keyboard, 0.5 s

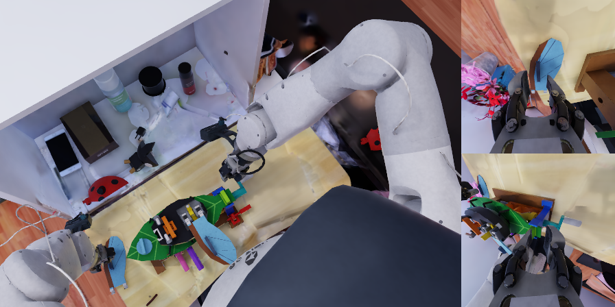R -8 1006 248, -34 91 -24, 75 42 51, 23. L -359 1129 36, 5 100 0, 92 -5 38, 33. Camera 1150, 0 95 30, 100 0 0

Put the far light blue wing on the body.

L> f15
